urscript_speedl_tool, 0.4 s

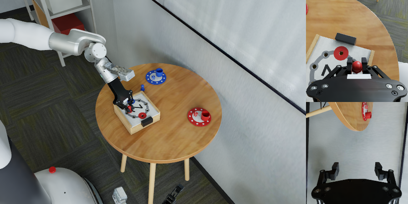R 88 797 302, 56 39 74, 28 -92 27, 65. L -80 800 664, 49 77 -41, -64 -1 -77, 15. Camera 911, 2 75 66, 100 -2 0

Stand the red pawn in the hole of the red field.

speedl(in_tool([0.000, 0.000, 0.000, 0.00, 0.00, 0.00]), a=5) # right
rq_move(13) # right
speedl(in_tool([0.041, -0.049, 0.031, 0.09, 0.01, -0.09]), a=5) # left
rq_move(255) # left
